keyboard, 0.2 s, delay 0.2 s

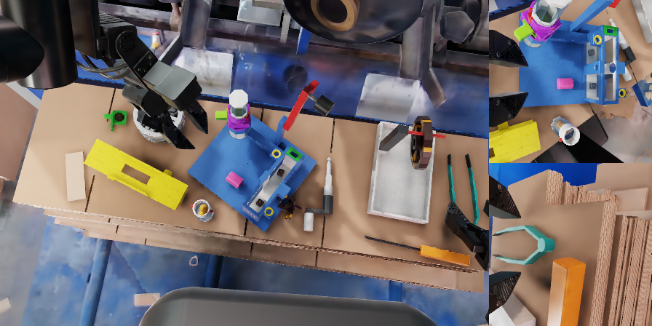R 439 820 123, 0 74 67, -100 0 0, 66. L -93 736 242, 37 88 -29, -61 0 -79, 32. Camera 773, 0 97 25, 100 0 0

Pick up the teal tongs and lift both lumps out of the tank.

R> x25
